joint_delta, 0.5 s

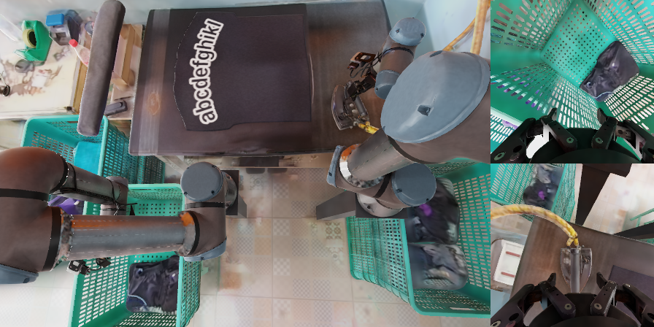R joints 72 -92 142 -139 -90 -34, 359 -254 152, 0 0 -100, -29 96 0, 87. L joints 184 -50 134 -191 -78 -34, -221 747 5, -23 27 -94, -76 -65 0, 88. Camera -134 98 1036, 25 8 -96, 2 -100 -8

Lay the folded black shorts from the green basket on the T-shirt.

L616779406290462618500
